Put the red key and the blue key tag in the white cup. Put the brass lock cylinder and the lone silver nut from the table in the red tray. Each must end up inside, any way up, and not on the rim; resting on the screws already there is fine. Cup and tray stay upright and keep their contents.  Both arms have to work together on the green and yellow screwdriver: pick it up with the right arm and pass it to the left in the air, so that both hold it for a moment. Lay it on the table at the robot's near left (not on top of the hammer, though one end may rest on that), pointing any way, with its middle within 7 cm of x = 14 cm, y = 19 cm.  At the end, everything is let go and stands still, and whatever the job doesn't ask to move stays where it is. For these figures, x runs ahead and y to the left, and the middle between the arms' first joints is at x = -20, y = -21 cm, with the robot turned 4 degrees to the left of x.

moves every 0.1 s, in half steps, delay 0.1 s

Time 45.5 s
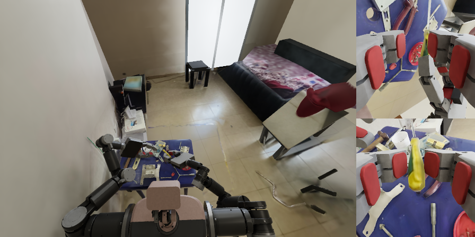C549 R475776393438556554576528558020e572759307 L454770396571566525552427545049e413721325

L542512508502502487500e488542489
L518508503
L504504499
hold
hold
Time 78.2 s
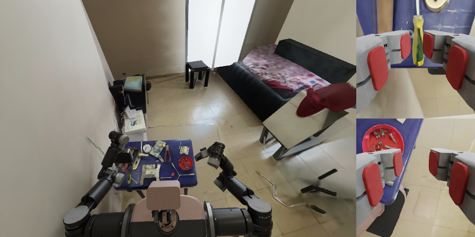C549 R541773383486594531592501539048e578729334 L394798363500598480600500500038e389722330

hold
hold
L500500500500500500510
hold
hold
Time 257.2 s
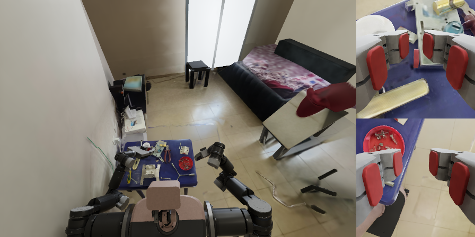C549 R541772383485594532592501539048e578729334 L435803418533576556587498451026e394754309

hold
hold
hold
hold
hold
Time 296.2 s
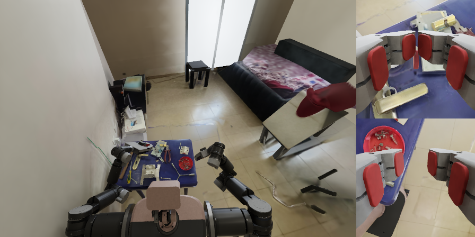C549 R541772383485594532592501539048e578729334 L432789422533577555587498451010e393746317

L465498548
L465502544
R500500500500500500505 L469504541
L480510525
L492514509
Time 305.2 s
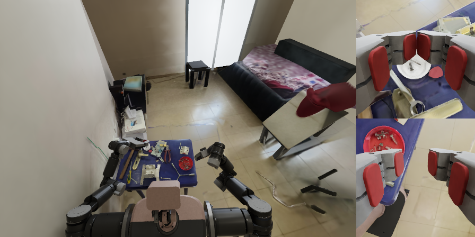C549 R541772383485594532592501539045e578729334 L424791433533576556587498451010e388740322

hold
hold
hold
R500500500500500500505
hold
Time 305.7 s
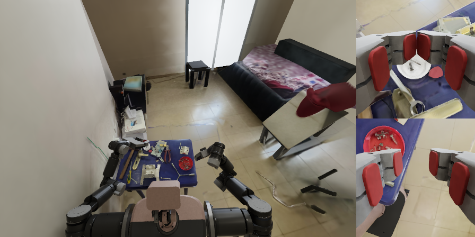C549 R541772383485594532592501539048e578729334 L424791433533576556587498451010e388740322

hold
hold
hold
hold
hold
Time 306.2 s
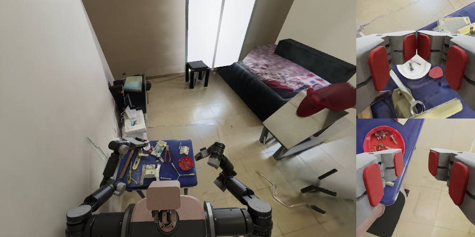C549 R541772383485594532592501539043e578729334 L424791433533576556587498451010e388740322

R500500500500500500505
hold
hold
hold
hold
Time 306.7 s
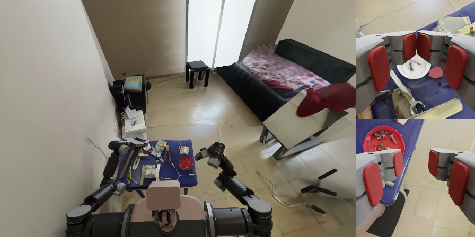C549 R541772383485594532592501539048e578729334 L424791433533576556587498451010e388740322

hold
hold
hold
hold
hold
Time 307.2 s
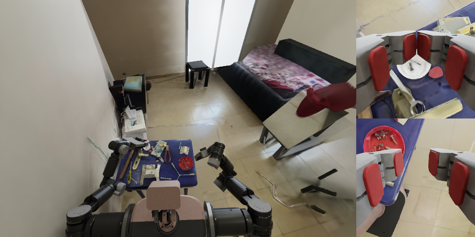C549 R541772383485594532592501539042e578729334 L424791433533576556587498451010e388740322

R498500501500500500506
hold
hold
hold
hold
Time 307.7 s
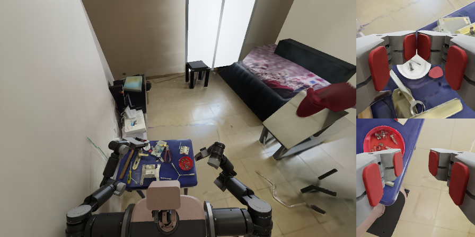C549 R541772383485594532592501539049e578729334 L424791433533576556587498451010e388740322

hold
hold
R502500499500500500505
hold
hold
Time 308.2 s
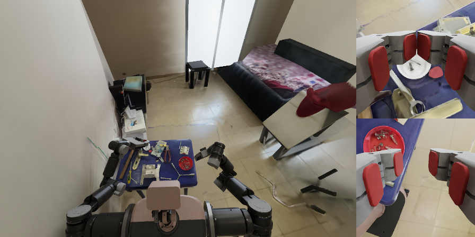C549 R541772383485594532592501539042e578729334 L424791433533576556587498451010e388740322

R500500500500500500505
hold
hold
hold
hold
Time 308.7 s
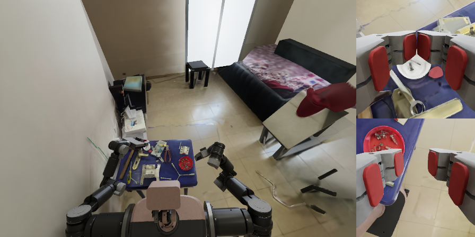C549 R541772383485594532592501539049e578729334 L424791433533576556587498451010e388740322

hold
hold
R500500500500500500505
hold
hold
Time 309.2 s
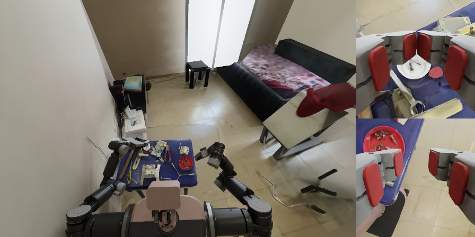C549 R541772383485594532592501539042e578729334 L424791433533576556587498451010e388740322

R500500500500500500505
hold
hold
hold
hold
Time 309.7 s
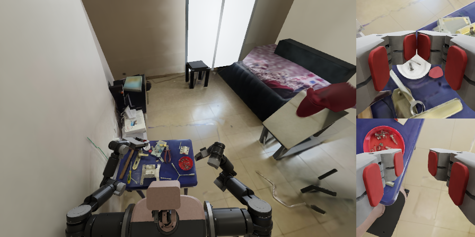C549 R541772383485594532592501539048e578729334 L424791433533576556587498451010e388740322

hold
hold
R500500500500500500505
hold
hold
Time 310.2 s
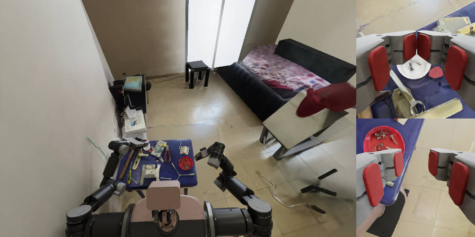C549 R541772383485594532592501539044e578729334 L424791433533576556587498451010e388740322

R500500500500500500505
hold
hold
R500500500500500500505
hold
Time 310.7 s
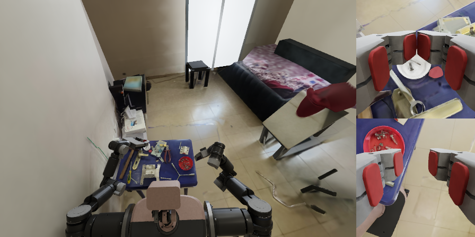C549 R541772383485594532592501539048e578729334 L424791433533576556587498451010e388740322

hold
hold
R500500500500500500505
hold
hold
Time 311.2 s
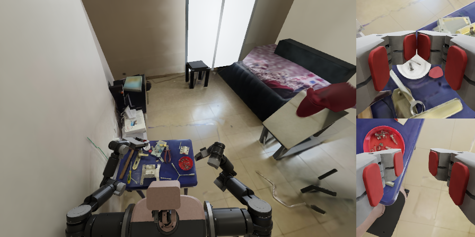C549 R541772383485594532592501539043e578729334 L424791433533576555587498451010e388740322

R500500500500500500505
hold
hold
L516492499500496500540
L531484499502492499540
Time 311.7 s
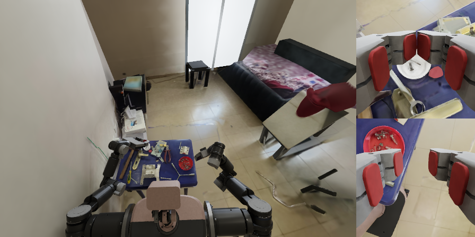C549 R541772383485594532592501539048e578729334 L423791433531577556588499453037e392740321

L578488495504482499540
L614496490504472499540
L638498485504472499527
L634498487506470498508
L603498488504480499500
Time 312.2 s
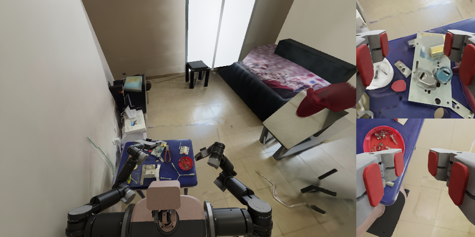C549 R541772383485594532592501539043e578729334 L450789431517574565597499476089e409743318

R500500500500500500505 L568498490502488499506e525484505
L529498498500494500500e495490512
L504498501
hold
hold
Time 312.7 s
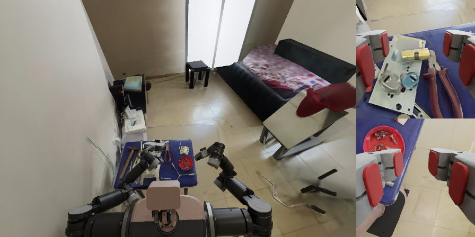C549 R541772383485594532592501539048e578729334 L460789430514574566598498481094e416740317

hold
hold
R500500500500500500505 L500500500500500500505
hold
L500500500500500500505
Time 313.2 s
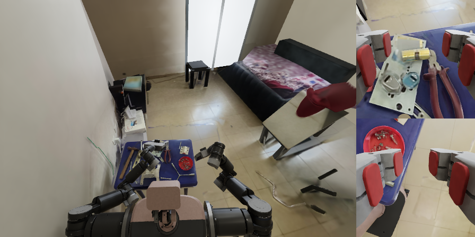C549 R541772383485594532592501539045e578729334 L460789430514574566598498481091e416740317

hold
hold
hold
hold
R500500500500500500505
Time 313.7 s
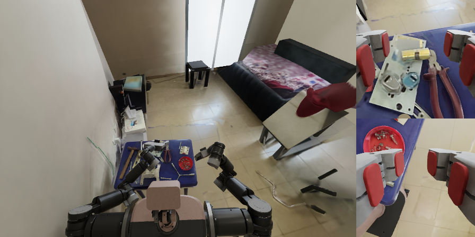C549 R541772383485594532592501539049e578729334 L460789430514574566598498481093e416740317

hold
L502500499500500500506
R500500500500500500506
L500500500500500500505
hold
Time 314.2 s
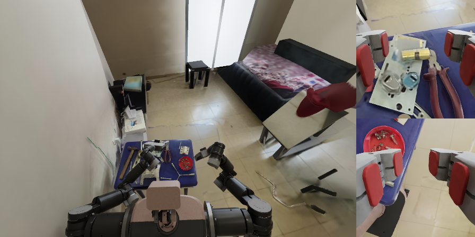C549 R541772383485594532592501539045e578729334 L460789430514574566598498481092e416740317

hold
hold
hold
hold
hold
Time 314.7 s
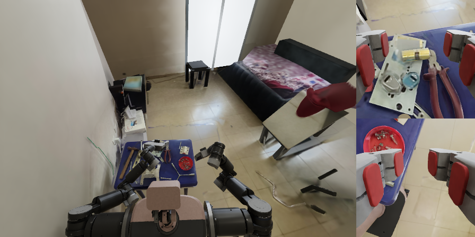C549 R541772383485594532592501539047e578729334 L460789430514574566598498481091e416740317

L500500500500500500505
hold
R500500500500500500505
hold
hold
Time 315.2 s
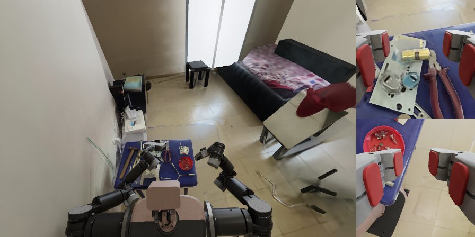C549 R541772383485594532592501539042e578729334 L460789430514574566598498481093e416740317

R500500500500500500505
hold
L500500500500500500507
hold
hold
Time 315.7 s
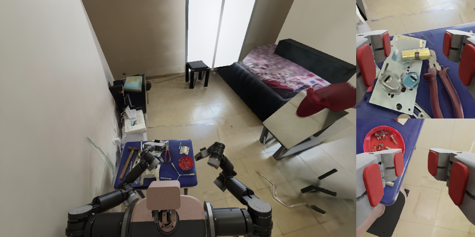C549 R541772383485594532592501539047e578729334 L460789430514574566598498481092e416740317

hold
hold
R500500500500500500505
hold
L498500501500500500505
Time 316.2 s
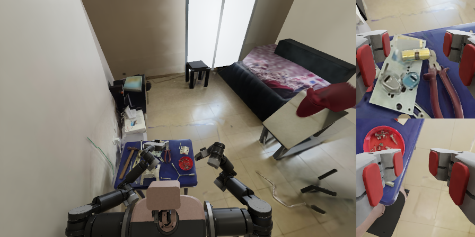C549 R541772383485594532592501539042e578729334 L460789430514574566598498481093e416740317

hold
L500500500500500500505
hold
hold
hold
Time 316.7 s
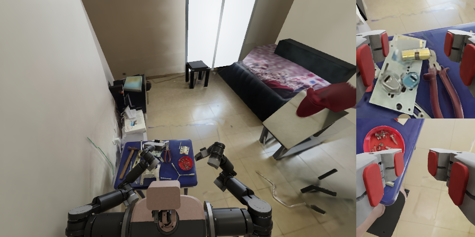C549 R541772383485594532592501539048e578729334 L460789430514574566598498481090e416740317

hold
hold
R500500500500500500505
hold
hold
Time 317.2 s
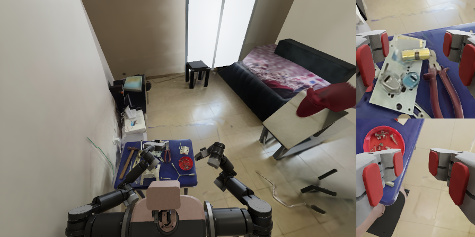C549 R541772383485594532592501539045e578729334 L460789430514574566598498481090e416740317

R500500500500500500505 L500500500500500500507
hold
hold
hold
hold
